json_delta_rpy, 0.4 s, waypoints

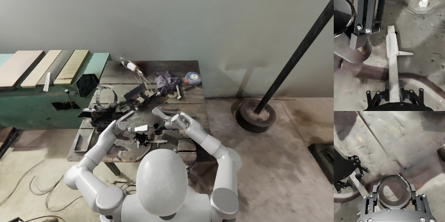R 533 78 103, 35 56 -75, 85 -52 0, 56. L 465 152 16, 4 -67 -74, -100 -6 0, 17. Camera -87 -14 1081, 62 2 -79, 2 -100 -2

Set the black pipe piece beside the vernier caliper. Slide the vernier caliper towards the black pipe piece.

{"right": {"position": {"x": -0.1, "y": 7.9, "z": -14.2}, "rotation": {"roll": 0.5, "pitch": -0.2, "yaw": 0.1}, "grip": 0.22}, "left": {"position": {"x": 0.4, "y": -0.2, "z": 0.9}, "rotation": {"roll": 0.0, "pitch": -0.1, "yaw": 0.0}, "grip": 0.00}}
